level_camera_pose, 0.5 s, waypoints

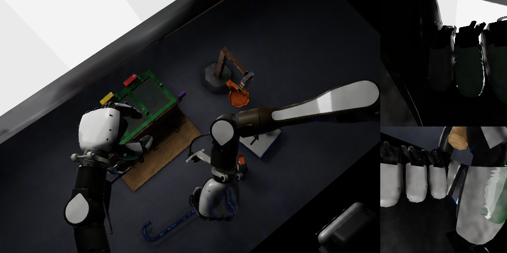R 62 1181 89, 19 98 -4, 15 1 99, 20, tips 30 96 68, 32 50 73, 19 75 5, 35 73 -7, 50 72 -24. L -102 990 227, 87 30 39, -38 -10 92, 39, tips 38 -111 66, 38 -46 70, 19 -76 8, 34 -74 -5, 46 -74 -24. Camera 1218, 0 97 22, 100 0 0
R515795272519598496515501599020t500500500i500500500m500500500r500500500l500500500 L474748307587530539462490592039t500500500i500500500m500500500r500500500l500500500

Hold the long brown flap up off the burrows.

R515790272518598496515501599000 L475748307587530539462490592045i500499500
